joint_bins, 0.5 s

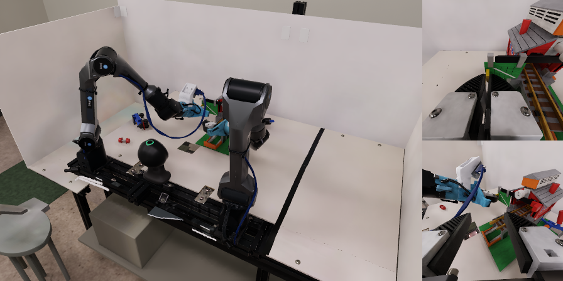R joints 6 86 -22 -64 -59 29, 284 -63 277, 48 84 -25, 87 -50 -1, 70. L joints -54 104 -48 -78 -48 43, 390 70 238, 91 3 -42, 3 -100 -1, 5. Camera -543 -509 840, 71 40 -57, 49 -87 0

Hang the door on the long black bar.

128 128 128 128 128 128 190 125 131 124 125 126 129 0
